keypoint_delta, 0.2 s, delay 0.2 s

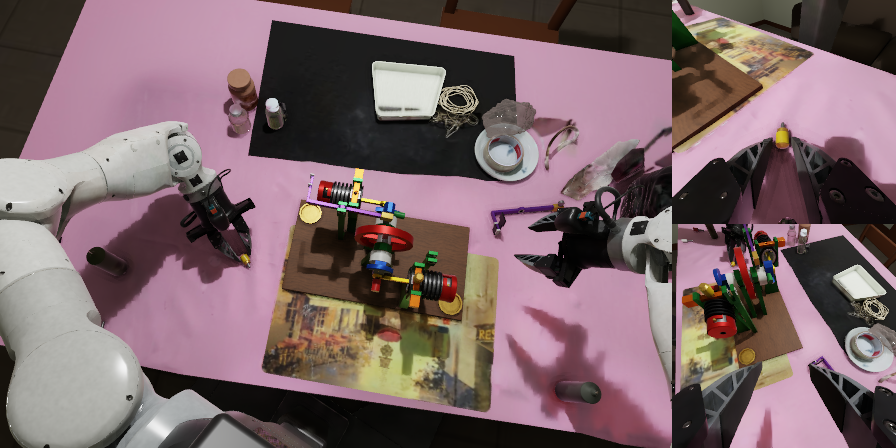R 338 754 223, -48 84 27, 48 -1 88, 56. L -203 942 261, 36 71 -60, -86 0 -51, 23. Camera 960, 0 95 33, 100 0 0

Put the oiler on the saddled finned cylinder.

R500500500502499504498499496 L502503497503500501496500496
